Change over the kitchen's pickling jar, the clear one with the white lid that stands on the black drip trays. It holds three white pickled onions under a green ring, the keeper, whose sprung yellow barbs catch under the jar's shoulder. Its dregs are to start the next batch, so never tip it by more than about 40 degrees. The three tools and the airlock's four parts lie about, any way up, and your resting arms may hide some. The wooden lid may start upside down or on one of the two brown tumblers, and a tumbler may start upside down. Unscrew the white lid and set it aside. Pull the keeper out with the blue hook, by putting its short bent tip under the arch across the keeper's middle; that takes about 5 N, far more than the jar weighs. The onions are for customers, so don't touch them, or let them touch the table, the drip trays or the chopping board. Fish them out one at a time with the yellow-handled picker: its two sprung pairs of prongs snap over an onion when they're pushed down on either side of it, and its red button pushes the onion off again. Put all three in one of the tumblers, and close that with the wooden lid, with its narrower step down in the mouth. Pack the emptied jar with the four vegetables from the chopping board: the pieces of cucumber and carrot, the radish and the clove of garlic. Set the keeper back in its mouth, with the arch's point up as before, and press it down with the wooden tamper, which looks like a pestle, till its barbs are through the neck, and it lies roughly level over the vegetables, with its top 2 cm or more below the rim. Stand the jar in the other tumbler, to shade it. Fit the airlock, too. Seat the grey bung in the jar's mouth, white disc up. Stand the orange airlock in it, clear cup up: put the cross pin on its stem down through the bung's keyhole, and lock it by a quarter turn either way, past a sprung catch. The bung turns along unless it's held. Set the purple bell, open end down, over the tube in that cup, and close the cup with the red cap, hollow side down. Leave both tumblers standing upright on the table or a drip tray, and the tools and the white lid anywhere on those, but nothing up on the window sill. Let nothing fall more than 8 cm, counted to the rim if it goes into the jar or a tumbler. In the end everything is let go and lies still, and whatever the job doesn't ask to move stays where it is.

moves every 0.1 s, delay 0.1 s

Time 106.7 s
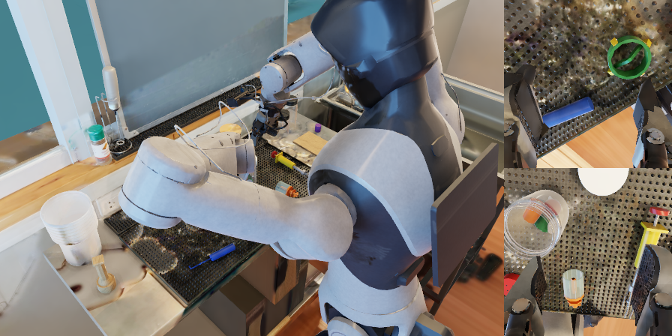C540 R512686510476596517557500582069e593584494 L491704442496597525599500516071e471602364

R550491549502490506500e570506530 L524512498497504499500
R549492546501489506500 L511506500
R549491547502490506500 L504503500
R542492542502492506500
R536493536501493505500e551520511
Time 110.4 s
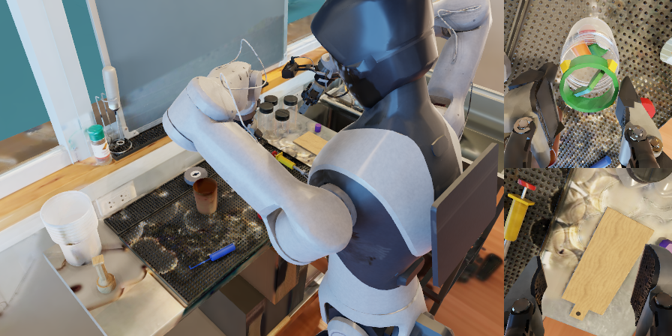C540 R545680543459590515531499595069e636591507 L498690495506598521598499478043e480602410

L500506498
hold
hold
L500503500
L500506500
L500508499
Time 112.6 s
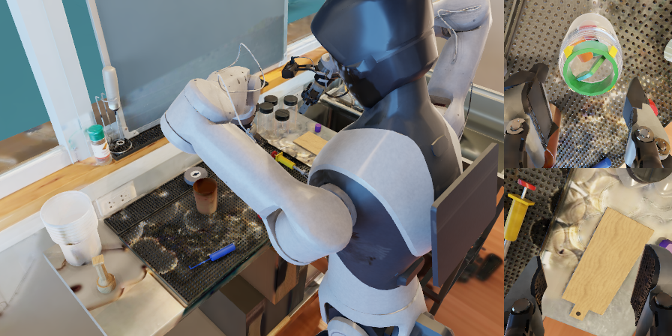C540 R545680543459590515531499595069e636591507 L497689491509597525598496480054e477604400

L482483450515491482500
L482487445517490480500
L480491443517489480500
L480491444517488481500
L476494446516487485500
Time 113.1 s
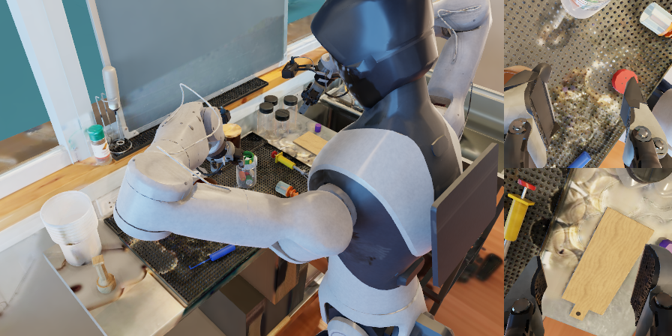C540 R545680543459590515531499595069e636591507 L489684467529581551595472491051e468614361

L473497448515486488500
L469501451514485492500
L466503453513484496500
L462506455512483501500
L458508456511482504500
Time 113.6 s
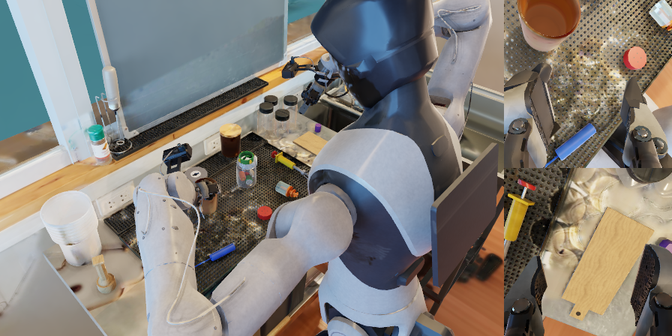C540 R545680543459590515531499595069e636591507 L472685439520560578592461507051e489648320

L455513456509480507500
L452516457507479510500
L451518458506479512500
L448520458505478513500
L447522457504477514500
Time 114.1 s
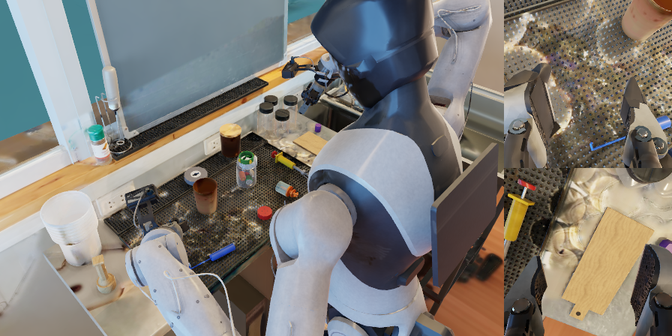C540 R545680543459590515531499595069e636591507 L450691420483550585591475533051e515667311

L449523457503477514500
L453522460503479513500
L454521462504480512500
L463517470503483509500e516523513
L471515476502487507500e511521513
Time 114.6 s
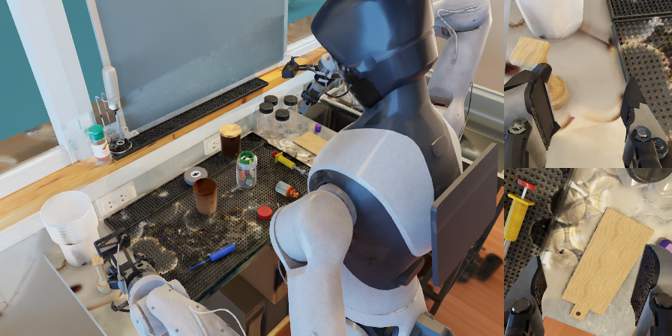C540 R545680543459590515531499595069e636591507 L425701400442536573577494564051e530676314

L481507485502492506500
L487506489501494503500
L494503495
L498502498
hold
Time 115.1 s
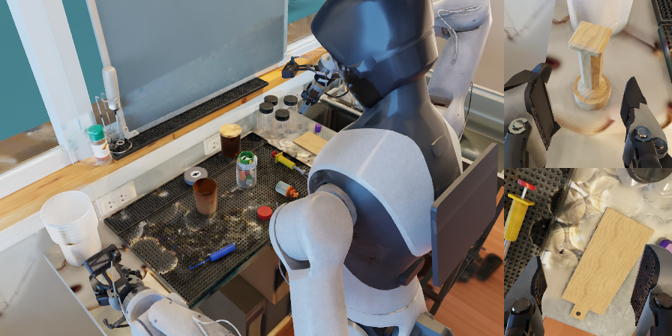C540 R545680543459590515531499595069e636591507 L418704394432530567569498572051e531681317

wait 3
L497501502500509500500
L494502503500518500500
L487503504500519500500
L486504508500518500500
L487506514500510500500
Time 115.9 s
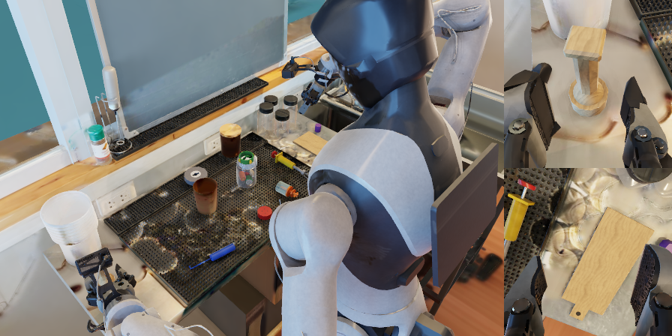C540 R545680543459590515531499595069e636591507 L415706397452530582586497551051e522678316

L487507516
L495504512500501500460
L498500504500501500460
L500499500499500500462
L500500501499500500480
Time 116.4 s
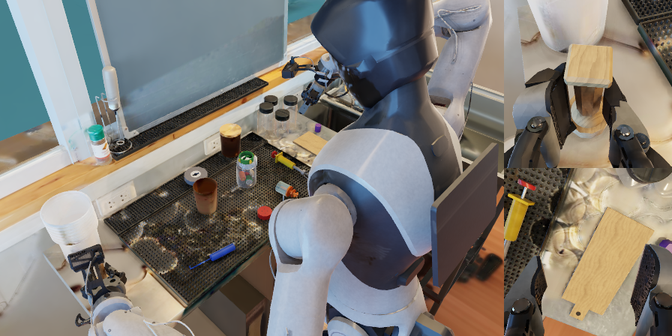C540 R545680543459590515531499595069e636591507 L412708400453530583587497550021e514678317

L500499501500500501480
L500499501500500501480
L500489500
L500478500
L506466511501501501490
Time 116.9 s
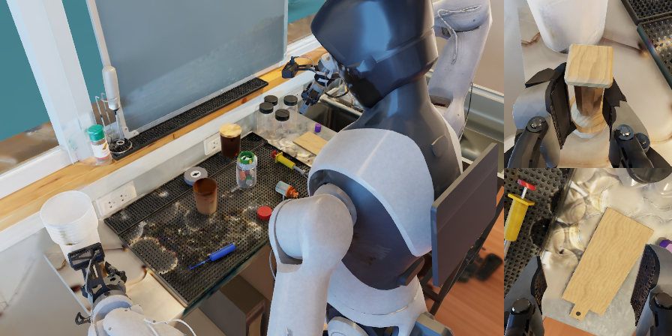C540 R545680543459590515531499595069e636591507 L412706401453530583587497550021e514677317

L513462522
L525467540501504502490
L533473552502505502490
L538478559502506501490
L538478560502506502490
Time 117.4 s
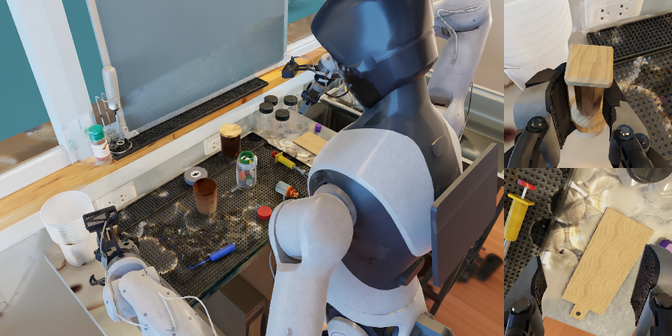C540 R545680543459590515531499595069e636591507 L423690420456528586589497546021e511676317

L539478558502506502490
L540479557502506502490
L543480556501507501490
L545481555501507501490
L548481552501508501490e465497520
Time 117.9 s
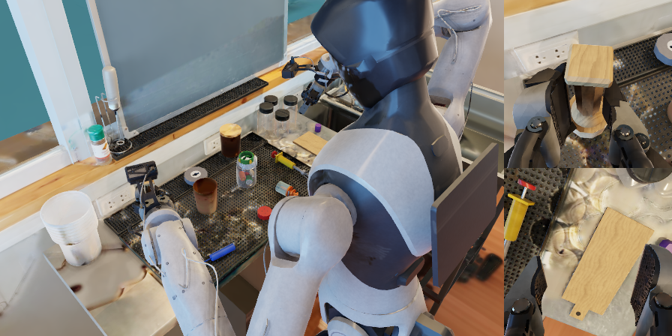C540 R545680543459590515531499595069e636591507 L441680448463525590592497539021e499675323

L550482550500509501490
L551482549500509501490
L553482548499509501490
L555483546499510501490
L557482546500510501490
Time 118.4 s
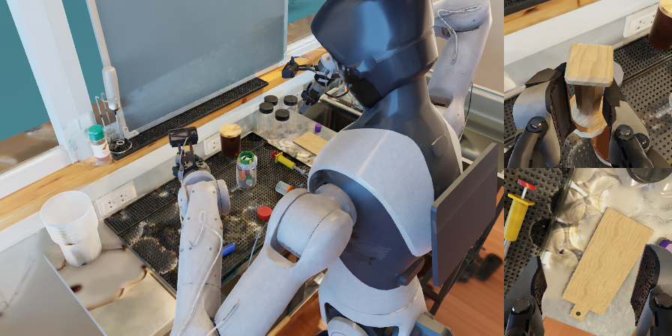C540 R545680543459590515531499595069e636591507 L463675469474528593596498527021e484676336

L558482545500510500490
L559482545500510500490
L554484542500509500490
L551488539500509500490
L537501527500507500490e505512538
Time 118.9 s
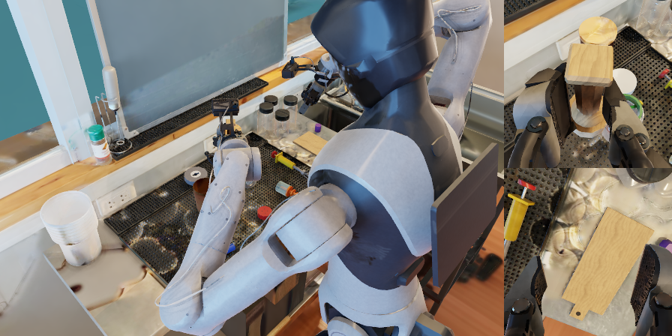C540 R545680543459590515531499595069e636591507 L489669491489530595599498512021e477685364

L523514517500504500490e510513517
L510520508
L505518503
L501509500
L500504500
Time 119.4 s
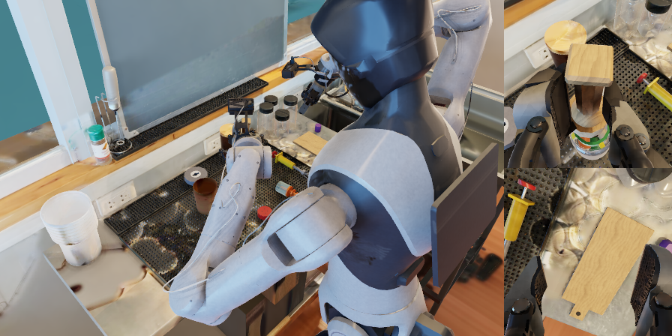C540 R545680543459590515531499595069e636591507 L498675497494531595600497507021e479690372

hold
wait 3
L501505498500500499490
L501511497500500497490
L501514497
L500514499
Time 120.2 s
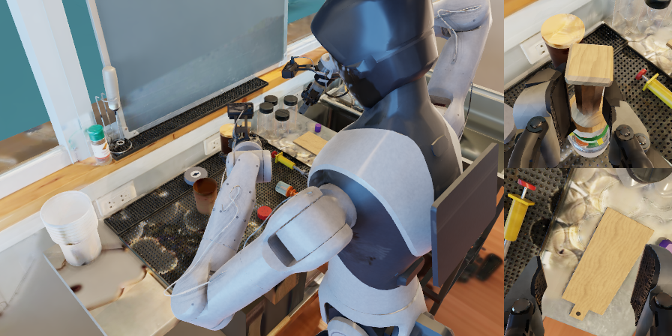C540 R545680543459590515531499595069e636591507 L498677497495530595600495507021e480691370

L500514500
L500516499
L500518499
L499518499
L500515499
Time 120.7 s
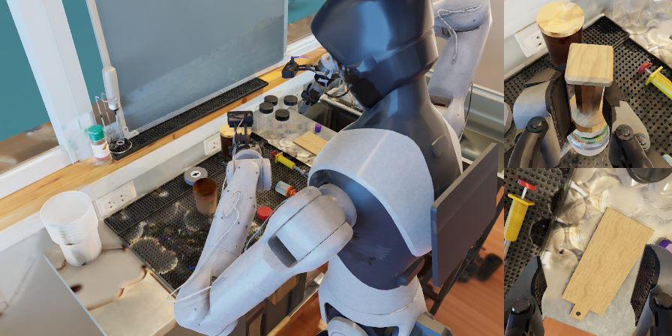C540 R545680543459590515531499595069e636591507 L498683497495530595600495507021e482692367

L500516499
L500514499
L500506499
L500489500
L500477500
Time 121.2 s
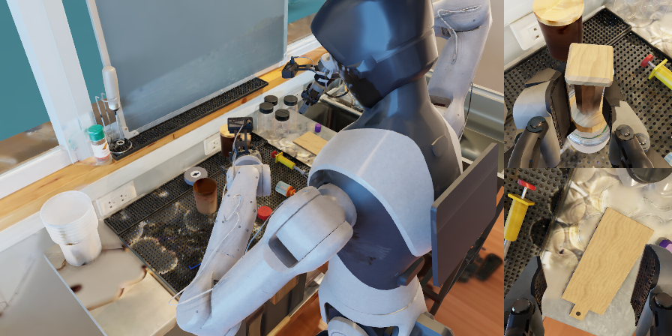C540 R545680543459590515531499595069e636591507 L498687496495532595600495507021e483692366

L499469501
L500471501
L500483500
L500492500
hold
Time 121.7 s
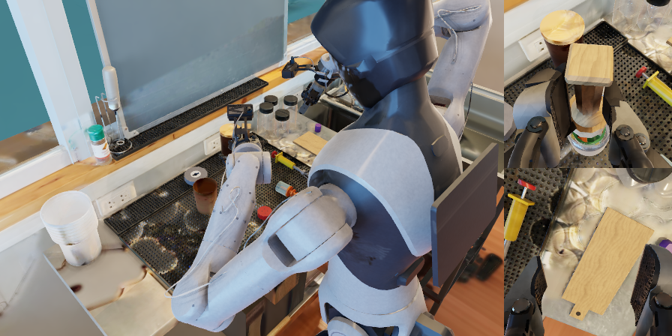C540 R545680543459590515531499595069e636591507 L498678497495531595600495507021e480690369

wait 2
R493501492500497500508 L493495497500499500490
R486503485500494500508 L487492494500498500490
R474506471500489499506 L469493485500494501490
R466508462500486498500 L456495478500491501490
R460509454500484498500e468501512 L445498473500489500490
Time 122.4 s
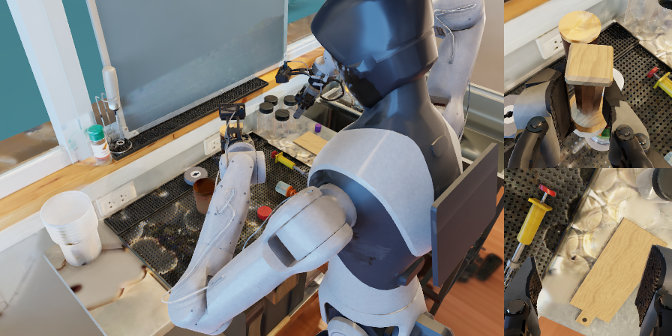C540 R536681534458590509518499598077e629591508 L487675491488531594599495514021e480688363

R458510453500483498500e465504513 L442498471500488500490
R457510452499482498500 L441502470499488501490
R457510453500482498500 L443504471499489501490e508493469
R458510454500483498500 L443511471499489500490e511496471
R459510454500484498500e455510505 L443515471500489499490
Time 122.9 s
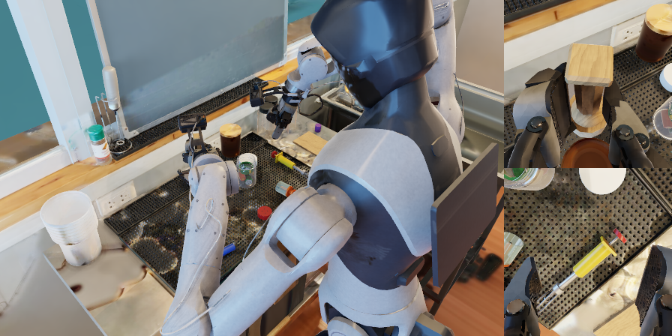C540 R517685513459591498492498600077e612591511 L462675478472530591595495531021e481683348

R465509461500486499500e462512506 L444521471499489500490
R471508466499488499500 L445525472499489500490
R480506477500492499500 L446529472499489500490
R486504484500495499500 L446531472499489499490
R493502492 L449532473499490499490
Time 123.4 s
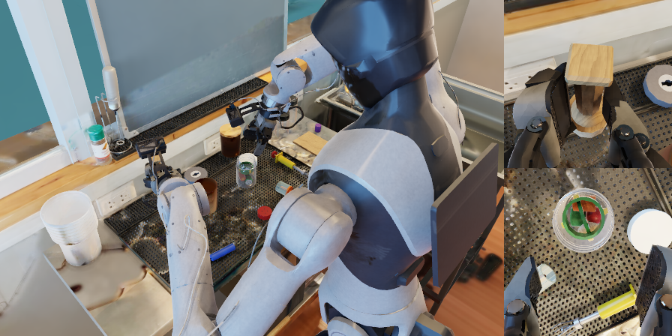C540 R503688497462592490472499596077e596594511 L433687463454530583587495550021e486681338

R497501496 L451532474499490500490
L465533481499493500490
L478535488500496500490
L491530495e509512503
L498525497e508510503
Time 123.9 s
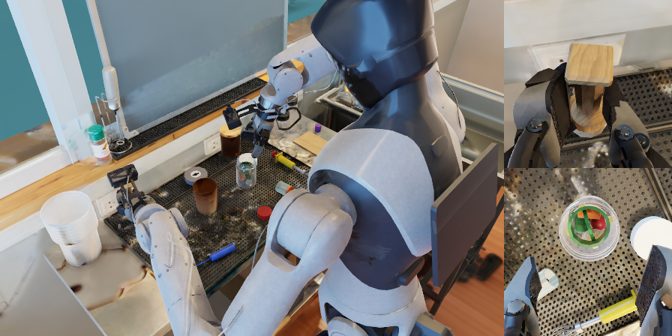C540 R502688496462592489471499596077e595594511 L418700455445530578581496558021e489683336

L501512500500500499524
L501505500499500499524
L501501500499500500520
L501501500500500500505
hold
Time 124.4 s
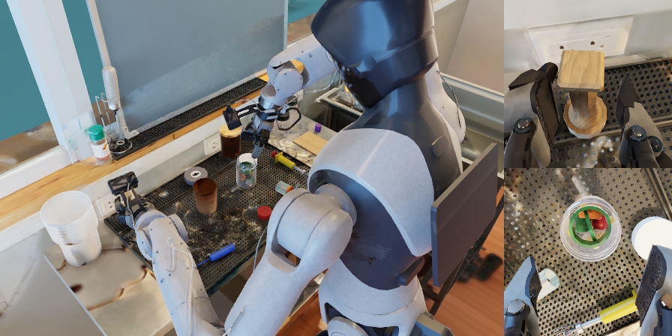C540 R502688496462592489471499596077e594595511 L417704454445531578581495559043e491685337

hold
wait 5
R496511499
R492522498
R492526497
R493524498
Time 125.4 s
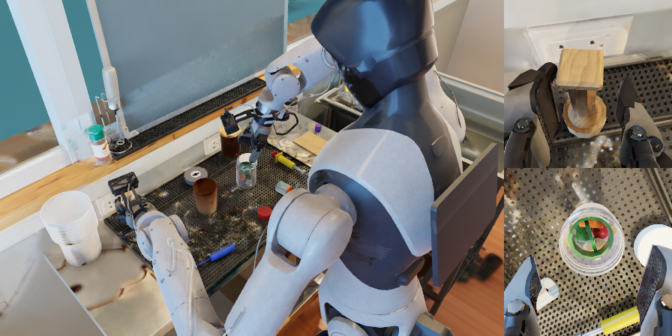C540 R499694495462592489471499596077e591597511 L418704454445531578581495559043e491685337

R496514500500500500460
R499506501501500500460e498506504
R500501502501500500460
R500500500500500500460
R500501500500500500460
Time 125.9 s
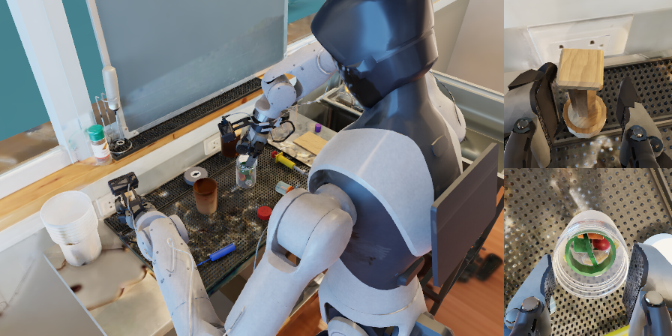C540 R498698494462592490471499596054e588599512 L418704454445531578581495559043e491685337

R500501501500500500460
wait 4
R500489500
R501478500
R495458496500499501490
R490446493500498501490
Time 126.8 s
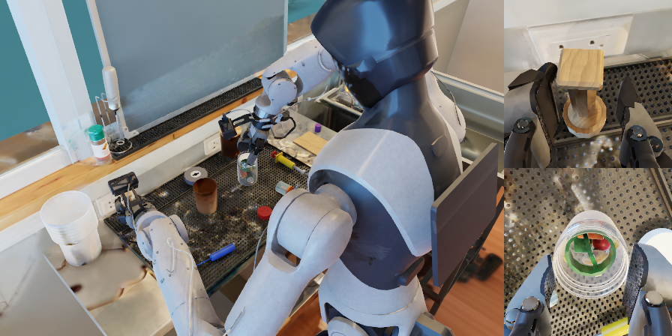C540 R499691494464593489470499596054e588598511 L418704454445531578581495559043e491685337

R476447481500495502490e496495493
R465454470500492502490e481501491
R459464460499490501490
R458470458500489501490
R458480458500489501490
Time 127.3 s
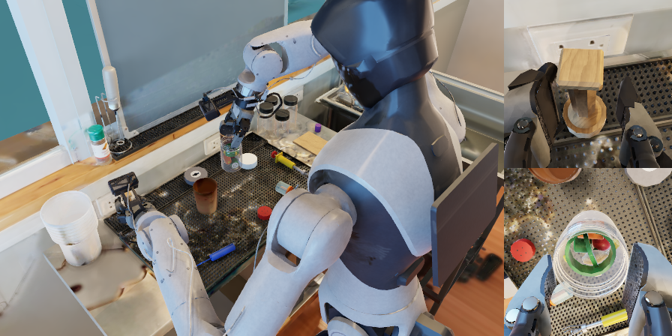C540 R486671483464592485460499592054e583596506 L418704454445531578581495559043e491685337

R459487458500490501490e459517480
R468498465500492500490e465520485
R475506470499493500490
R487513484499496500490
R495516493
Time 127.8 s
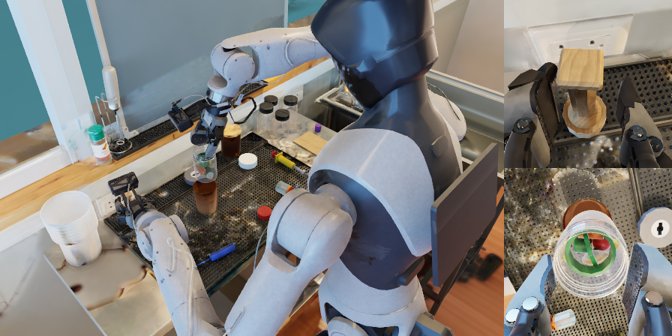C540 R471669467466592480447499585054e568603497 L418704454445531578581495559043e491685337

R499509499
R500503500
hold
hold
R500508499
R501517499499500501490
